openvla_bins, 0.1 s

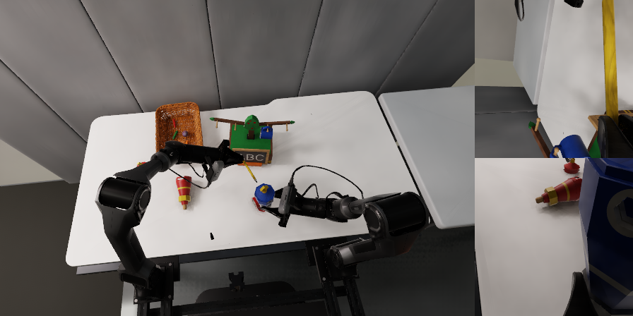R 99 146 877, -85 -3 53, 30 -85 43, 43. L 9 5 880, 93 11 35, -33 64 69, 6. Camera 982, -1 -47 -88

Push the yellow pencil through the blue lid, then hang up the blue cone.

128 128 128 128 128 128 76 129 129 127 128 128 128 0
